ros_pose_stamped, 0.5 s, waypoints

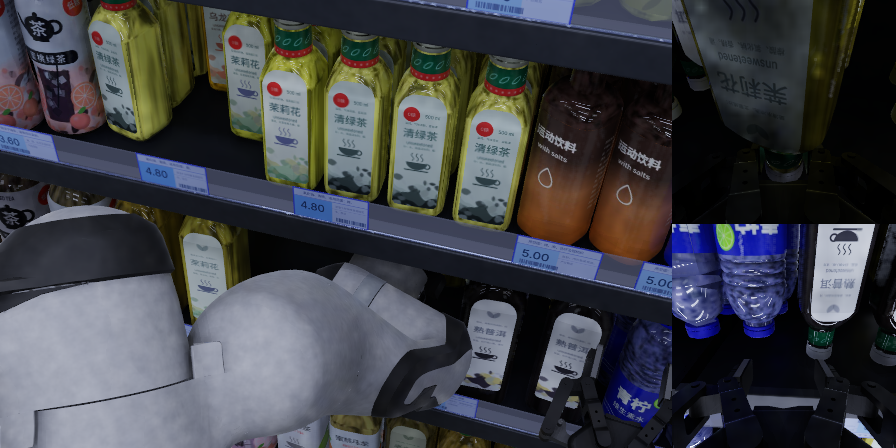R 420 -417 154, 97 -6 24, 7 100 0, 56. L 675 -197 167, 88 -26 40, 28 96 0, 33. Camera -116 -291 809, 68 21 -70, 30 -95 0
right_pose: {position: {x: 0.4196, y: -0.4175, z: 0.1544}, orientation: {x: 0.019, y: 0.616, z: -0.027, w: 0.787}}
right_gripper: {position: 0.0559}
left_pose: {position: {x: 0.6753, y: -0.1969, z: 0.1674}, orientation: {x: 0.078, y: 0.540, z: -0.121, w: 0.829}}
left_gripper: {position: 0.0325}

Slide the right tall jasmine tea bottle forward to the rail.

right_pose: {position: {x: 0.4195, y: -0.4173, z: 0.1547}, orientation: {x: 0.019, y: 0.616, z: -0.027, w: 0.787}}
right_gripper: {position: 0.0564}
left_pose: {position: {x: 0.5702, y: -0.1839, z: 0.1697}, orientation: {x: 0.116, y: 0.535, z: -0.191, w: 0.815}}
left_gripper: {position: 0.0004}
